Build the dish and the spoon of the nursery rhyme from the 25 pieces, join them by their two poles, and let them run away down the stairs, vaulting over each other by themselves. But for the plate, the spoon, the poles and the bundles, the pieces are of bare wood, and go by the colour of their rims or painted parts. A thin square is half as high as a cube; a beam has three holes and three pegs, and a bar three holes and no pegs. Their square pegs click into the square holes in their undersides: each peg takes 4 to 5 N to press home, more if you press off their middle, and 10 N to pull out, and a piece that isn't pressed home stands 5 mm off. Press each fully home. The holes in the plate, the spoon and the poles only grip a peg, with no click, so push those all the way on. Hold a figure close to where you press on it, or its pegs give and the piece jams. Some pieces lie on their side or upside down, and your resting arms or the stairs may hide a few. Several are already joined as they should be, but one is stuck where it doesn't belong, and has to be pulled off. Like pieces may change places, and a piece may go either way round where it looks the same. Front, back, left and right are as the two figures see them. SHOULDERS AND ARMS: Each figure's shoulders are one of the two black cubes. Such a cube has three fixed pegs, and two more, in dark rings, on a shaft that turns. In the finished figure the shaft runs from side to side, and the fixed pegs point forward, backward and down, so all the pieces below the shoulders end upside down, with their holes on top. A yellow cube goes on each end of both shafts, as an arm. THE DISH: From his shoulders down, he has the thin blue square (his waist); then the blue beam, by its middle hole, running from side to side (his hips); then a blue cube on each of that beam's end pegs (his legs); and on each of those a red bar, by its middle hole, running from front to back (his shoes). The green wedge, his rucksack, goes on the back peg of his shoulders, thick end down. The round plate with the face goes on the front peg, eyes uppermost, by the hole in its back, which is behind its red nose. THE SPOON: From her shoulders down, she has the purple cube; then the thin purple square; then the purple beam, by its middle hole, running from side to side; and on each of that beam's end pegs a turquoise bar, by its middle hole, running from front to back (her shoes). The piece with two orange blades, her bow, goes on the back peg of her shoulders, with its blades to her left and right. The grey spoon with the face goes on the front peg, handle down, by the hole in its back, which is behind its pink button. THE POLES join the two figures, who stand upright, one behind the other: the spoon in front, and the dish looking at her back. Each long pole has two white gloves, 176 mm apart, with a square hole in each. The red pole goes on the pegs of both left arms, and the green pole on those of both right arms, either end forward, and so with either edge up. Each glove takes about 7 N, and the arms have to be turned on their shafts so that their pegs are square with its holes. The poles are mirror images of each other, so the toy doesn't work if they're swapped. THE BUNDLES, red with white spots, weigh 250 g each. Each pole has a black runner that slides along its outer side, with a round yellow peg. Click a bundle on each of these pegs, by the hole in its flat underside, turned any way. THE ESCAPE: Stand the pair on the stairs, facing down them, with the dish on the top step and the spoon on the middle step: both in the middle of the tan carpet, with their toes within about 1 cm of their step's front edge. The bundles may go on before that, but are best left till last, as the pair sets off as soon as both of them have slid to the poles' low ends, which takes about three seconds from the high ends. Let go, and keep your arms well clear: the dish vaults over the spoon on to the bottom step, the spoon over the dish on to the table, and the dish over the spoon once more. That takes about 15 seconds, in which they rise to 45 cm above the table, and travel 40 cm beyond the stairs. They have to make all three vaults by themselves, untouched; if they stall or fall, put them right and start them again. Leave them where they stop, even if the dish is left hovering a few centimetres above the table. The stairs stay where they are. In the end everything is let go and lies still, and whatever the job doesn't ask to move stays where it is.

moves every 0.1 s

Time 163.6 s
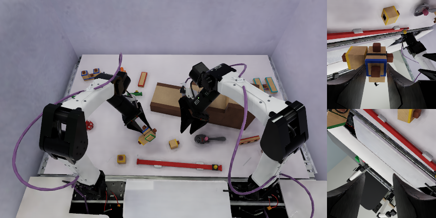C559 R516668326444576466576563516045 L480678332557578476577458547031

R500503505517485516500 L495504507504500502490
R500501504516487515500 L496504506504500502490
R501503503515487515500 L496504506504500502490
R500499503512490513500 L496504506504500502490
R499498504512491513500 L496504506504500502490
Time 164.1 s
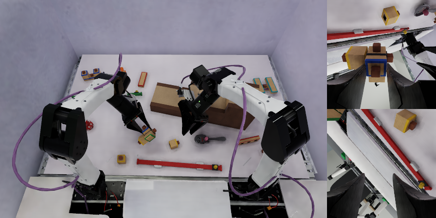C559 R517672327442575467566567534045 L479678332557578476578458547031

R499498504512491513500 L496504506504500502490
R499501502512490513500 L496504506504500502490
R499500502512490512500 L497504506503500502490
R498497502510492511500 L498503505
R498494502508494510500 L499502503
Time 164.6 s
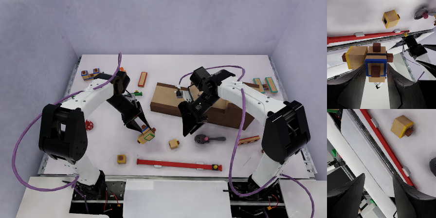C559 R518675327441574467559567545045 L479679334556580478578458546031

R498492502506497509500 L499501502
R498492501505498507500
R498492501504499507500
R498492500504499507500
R498492500504499507500
R498492500504499506500
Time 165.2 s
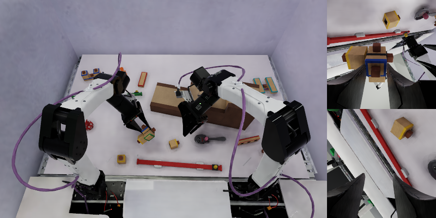C559 R517675327441573467557567547045 L479679334556580478578458546031

R498492500504499506500
R498491500504499506500
R498491500504499506500
R498491500504499506500
R498491500504499506500
R499497501509494510500
R500503502513489513500
R501510503516485514500
R501515505517483514500
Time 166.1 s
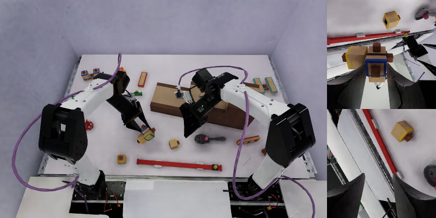C559 R518676327437571469547567558045 L478679334556580478578458546031

R500516506518482514500
R500516506519481515500
R499514506520481516500
R499513507521481516500
R499512506521482516500
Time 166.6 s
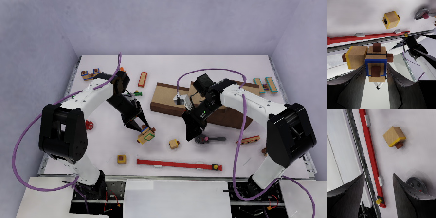C559 R519683328435569468524558578045 L478679334556580478578458545031

R498512507522482516500
R498512507522482516500
R497512507522482516500
R497511508521483516500
R496510507521483516500
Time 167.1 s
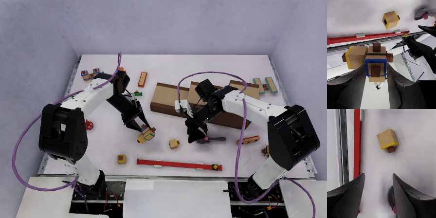C559 R520689328432567470499541591045 L479679334556580478578458545031

R496510507522483516500
R495509506522483516500
R494510505522483516500
R492510505522484516500
R490509504519486514500
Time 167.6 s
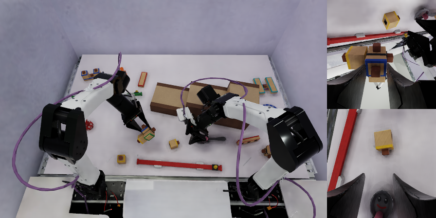C559 R520695329429564471477518596045 L479679334556580478578458546031

R489507503515489511500
R487504502512492509500
R488503501509494508500
R488503498506496506500
R488502497504497505500
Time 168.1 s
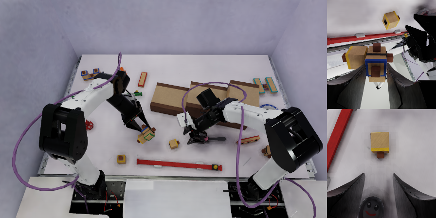C559 R518698330426562474470504595045 L479679334556580478578458546031

R488502497502498504500
R491501497501498503500
R493501497
R496501497
R496501496
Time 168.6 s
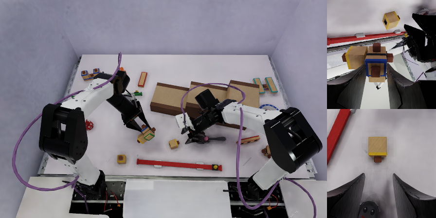C559 R516698330426562475468501595045 L479679334556580478578458546031

R497501496
R497501496
R497501496
R497501496
R497501496
R497501496
R498502496
R499502497
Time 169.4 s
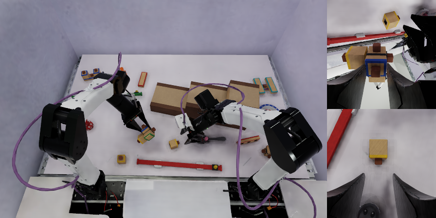C559 R515697330425561474468500595045 L479679334556580478578458546031

R500502498
R500502499
R500502499
R500502498
R500502499
R500502499
R500502498
R500502498
R500502499
R500502499
R495501497499500500525
R490501496499500500525
